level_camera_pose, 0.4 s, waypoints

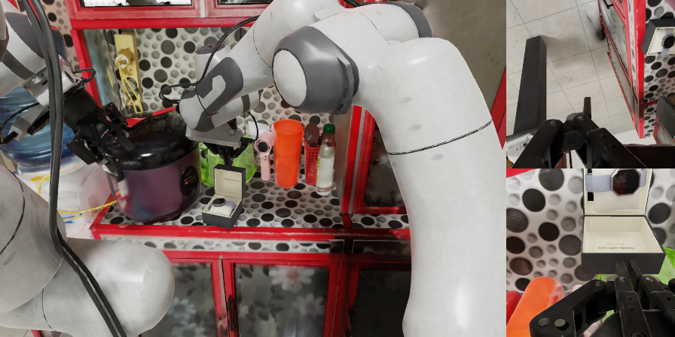R -85 565 933, 5 98 20, -95 -2 32, 7. L -287 409 703, 49 87 1, 27 -17 95, 66. Camera 714, -1 53 85, 100 3 0
R479641483505598520405498532007 L428602426549587501527483595066

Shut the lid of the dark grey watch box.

R482642494507598519406501533000 L428602426549587501527483595065
